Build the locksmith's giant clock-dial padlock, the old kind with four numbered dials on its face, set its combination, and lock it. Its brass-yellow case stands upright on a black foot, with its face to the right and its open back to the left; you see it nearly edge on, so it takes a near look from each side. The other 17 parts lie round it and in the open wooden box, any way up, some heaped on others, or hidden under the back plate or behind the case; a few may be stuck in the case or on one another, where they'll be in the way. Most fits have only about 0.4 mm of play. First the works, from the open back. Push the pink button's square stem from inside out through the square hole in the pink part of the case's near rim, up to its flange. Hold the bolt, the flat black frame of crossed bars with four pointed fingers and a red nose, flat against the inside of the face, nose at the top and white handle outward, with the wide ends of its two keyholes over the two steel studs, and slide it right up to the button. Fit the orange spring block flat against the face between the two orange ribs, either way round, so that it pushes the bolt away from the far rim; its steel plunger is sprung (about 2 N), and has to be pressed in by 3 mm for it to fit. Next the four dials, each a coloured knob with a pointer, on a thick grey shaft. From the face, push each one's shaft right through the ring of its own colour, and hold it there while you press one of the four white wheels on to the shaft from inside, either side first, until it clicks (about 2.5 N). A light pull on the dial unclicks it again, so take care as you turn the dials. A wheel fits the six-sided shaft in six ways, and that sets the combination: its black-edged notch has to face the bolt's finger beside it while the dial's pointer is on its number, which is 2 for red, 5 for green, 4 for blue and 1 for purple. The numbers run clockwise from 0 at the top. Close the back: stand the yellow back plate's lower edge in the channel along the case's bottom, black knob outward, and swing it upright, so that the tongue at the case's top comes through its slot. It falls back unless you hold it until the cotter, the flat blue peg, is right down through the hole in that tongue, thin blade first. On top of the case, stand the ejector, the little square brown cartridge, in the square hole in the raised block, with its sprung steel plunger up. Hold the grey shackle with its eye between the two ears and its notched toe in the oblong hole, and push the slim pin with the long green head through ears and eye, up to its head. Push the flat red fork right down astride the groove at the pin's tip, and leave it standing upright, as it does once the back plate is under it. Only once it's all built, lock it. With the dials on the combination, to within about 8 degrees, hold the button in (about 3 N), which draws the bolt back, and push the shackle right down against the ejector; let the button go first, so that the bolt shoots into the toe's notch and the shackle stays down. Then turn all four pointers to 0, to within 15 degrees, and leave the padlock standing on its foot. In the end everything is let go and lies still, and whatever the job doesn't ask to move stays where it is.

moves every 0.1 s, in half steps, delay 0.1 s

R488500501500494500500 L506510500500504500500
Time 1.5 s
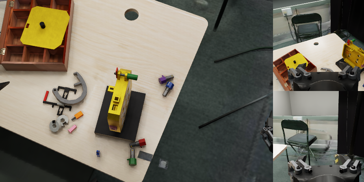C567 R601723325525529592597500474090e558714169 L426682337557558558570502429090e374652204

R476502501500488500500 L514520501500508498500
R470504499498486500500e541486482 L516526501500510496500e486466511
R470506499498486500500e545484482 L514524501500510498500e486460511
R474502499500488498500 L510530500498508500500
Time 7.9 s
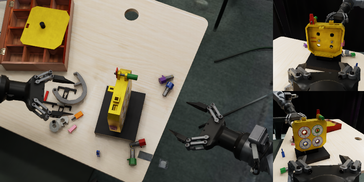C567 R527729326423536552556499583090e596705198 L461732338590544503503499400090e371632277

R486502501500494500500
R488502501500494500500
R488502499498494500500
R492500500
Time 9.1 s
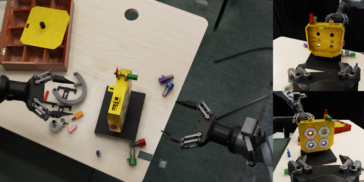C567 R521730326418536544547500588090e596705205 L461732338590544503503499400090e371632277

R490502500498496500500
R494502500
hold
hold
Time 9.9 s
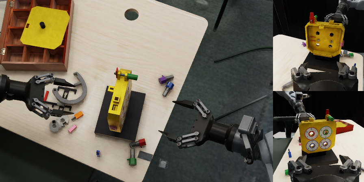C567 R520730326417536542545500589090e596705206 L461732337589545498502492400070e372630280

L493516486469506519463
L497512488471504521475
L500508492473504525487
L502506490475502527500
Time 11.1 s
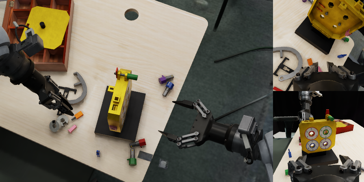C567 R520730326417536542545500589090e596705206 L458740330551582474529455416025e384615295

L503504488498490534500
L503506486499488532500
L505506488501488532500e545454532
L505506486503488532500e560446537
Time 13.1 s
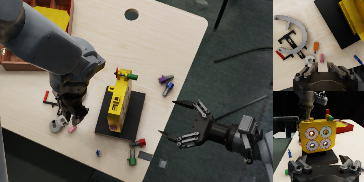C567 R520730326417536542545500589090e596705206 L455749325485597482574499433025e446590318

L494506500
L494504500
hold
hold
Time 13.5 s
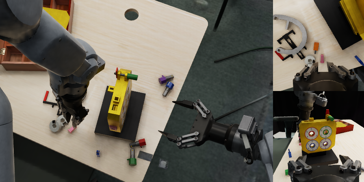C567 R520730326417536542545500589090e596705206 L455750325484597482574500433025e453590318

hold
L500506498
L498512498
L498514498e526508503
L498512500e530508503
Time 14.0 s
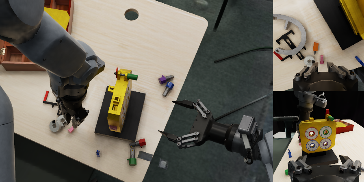C567 R520730326417536542545500589090e596705206 L455752324485597482574499433025e453591318

L496510498
L496510498
L498508498
L498508500
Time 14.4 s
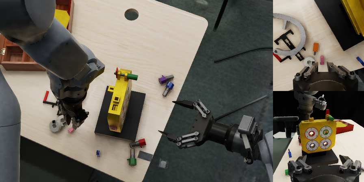C567 R520730326417536542545500589090e596705206 L454754324485597482574499433025e457592319

L498508500
L498510500
L498510500e512508503
L498510498e512508503
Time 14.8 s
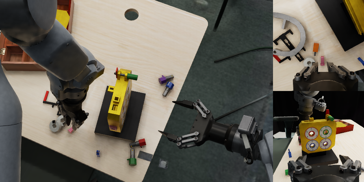C567 R520730326417536542545500589090e596705206 L454756324485597482574499433025e457594319

L498508498
L498508498
L498508500
L500508500
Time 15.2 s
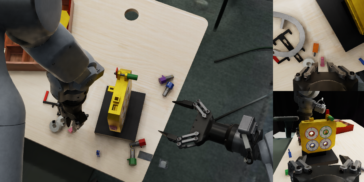C567 R520730326417536542545500589090e596705206 L454757323485597482574499433025e458595320

L500504500
hold
L500500500500500502475
L500500500500500502475
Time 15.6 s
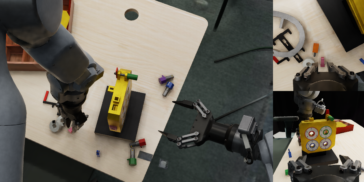C567 R520730326417536542545500589090e596705206 L453758323484597482574500433015e459596320

L502500500500500500485
L502500502500500500493
L502500502500500500493
L502500500500500500493
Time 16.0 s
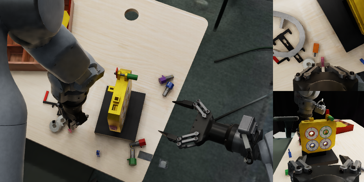C567 R520730326417536542545500589090e596705206 L453758323484597482574500433008e459595320

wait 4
L502476500
L502452500
L504454502505512488493
L504468502509522478493
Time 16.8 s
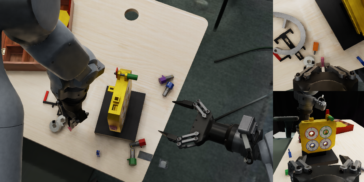C567 R520730326417536542545500589090e596705206 L454753324485597483573499431008e457591318

L500474492509524476493
L504474494509526476493
L506476494509526476493
L506476496511524475493
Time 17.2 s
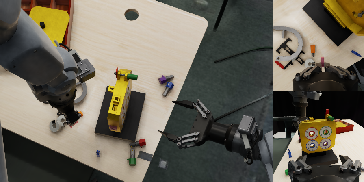C567 R520730326417536542545500589090e596705206 L456747325502600493555493417008e445583313

L504476496513524475493e433478475
L504476496515524475493e433480473
L506476496517522477493
L506476496517522477493
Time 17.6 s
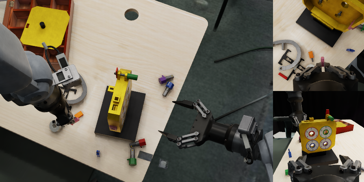C567 R520730326417536542545500589090e596705206 L458743325517598501539494408008e435579309

L506476496517524477493
L502478498517522479493
L504478498519522479493
L504478500521522479493e449502480
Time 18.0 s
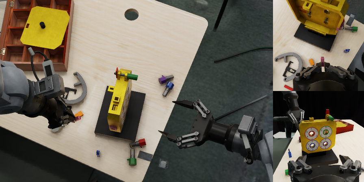C567 R520730326417536542545500589090e596705206 L460738325536593510519504402008e425578305

L504478498521520479493e449506482
L506478500521520479493
L504478500523520481493
L504478502523520481493
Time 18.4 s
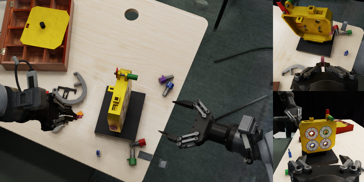C567 R520730326417536542545500589090e596705206 L462733325550585517505516401008e417579302

L506480500525520481493e429524473
L504480504527518483493e416530466
L506480506527516483493
L506480508527518483493
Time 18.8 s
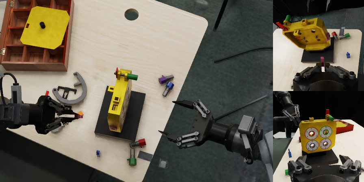C567 R520730326417536542545500589090e596705206 L464729325564574522493534406008e404584297

L506482506527518483493
L506482508527518483493e432546465
L510484508527516483493e430552463
L511484512531516481493
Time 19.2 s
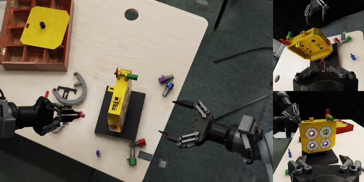C567 R520730326417536542545500589090e596705206 L467725325576560525485553417008e392592292

L512490507531516483493
L512496507529516483493
L516500509529516485492
L515504511531514485492
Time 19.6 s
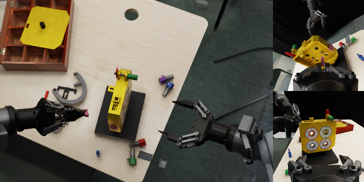C567 R520730326417536542545500589090e596705206 L470723325586544526483572433008e381605287

L515508511531514485492
L510514510531516485492
L511514512533516484492
L509514514531514485492
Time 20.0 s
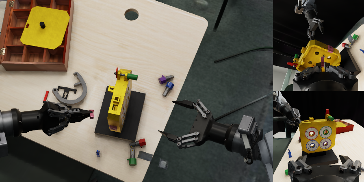C567 R520730326417536542545500589090e596705206 L474725325593528522485587453008e374623281

L511514514531516487492
L511514514531516487492
L511512514531516485492
L511514512531518485492
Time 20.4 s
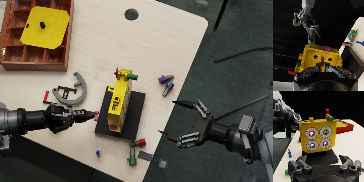C567 R520730326417536542545500589090e596705206 L477728325598514513490596475008e371644273

L513512513527520485492
L513510515523520487492
L507506516516510491492
L509504512508504496492
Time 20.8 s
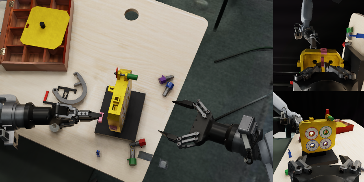C567 R520730326417536542545500589090e596705206 L480730326600502500498600495008e374663270

L512506499506504498492e509504520
L516502499504504498492e509500524
L512504497502504500492
L512502497504504498492
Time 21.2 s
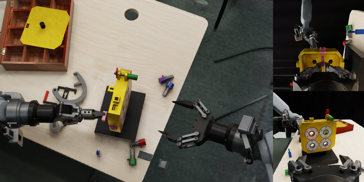C567 R520730326417536542545500589090e596705206 L482730326600501498499600498008e376665272

L510502498
L510502500e505496514
L508502498e503490516
L510502496
